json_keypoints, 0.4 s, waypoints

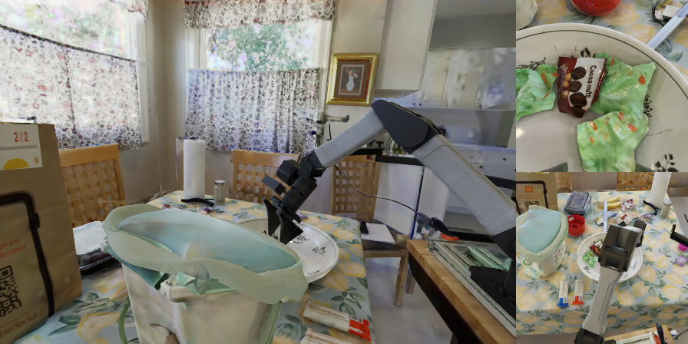R 457 -232 55, 56 33 -76, 51 -86 1, 74. Camera 423 456 405, 14 -97 -22, -99 -16 5
{"arm": {"points": [389.4, -271.0, 145.8, 433.2, -191.6, 54.3, 481.1, -272.4, 55.3]}}

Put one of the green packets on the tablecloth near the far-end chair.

{"arm": {"points": [399.1, -271.5, 118.4, 443.7, -192.7, 26.7, 492.6, -272.8, 29.8]}}
